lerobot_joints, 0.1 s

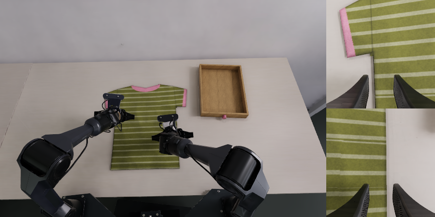R joints 46 107 -57 -42 42 82, 293 -88 51, 46 -14 -88, 0 -99 15, 29. L joints -30 110 -60 40 28 -57, 391 168 58, 49 11 -87, -5 -99 -15, 30. Camera -13 -45 887, 46 0 -89, -2 -100 -1
{"right_j1.pos": 46.5, "right_j2.pos": 107.4, "right_j3.pos": -56.7, "right_j4.pos": -42.1, "right_j5.pos": 42.1, "right_j6.pos": 81.9, "right_grip.pos": 29, "left_j1.pos": -30.0, "left_j2.pos": 110.2, "left_j3.pos": -59.5, "left_j4.pos": 40.1, "left_j5.pos": 28.3, "left_j6.pos": -57.1, "left_grip.pos": 31}

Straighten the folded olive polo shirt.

{"right_j1.pos": 46.1, "right_j2.pos": 107.4, "right_j3.pos": -57.3, "right_j4.pos": -42.8, "right_j5.pos": 43.3, "right_j6.pos": 82.3, "right_grip.pos": 30, "left_j1.pos": -29.5, "left_j2.pos": 110.7, "left_j3.pos": -60.4, "left_j4.pos": 40.8, "left_j5.pos": 29.4, "left_j6.pos": -58.0, "left_grip.pos": 31}
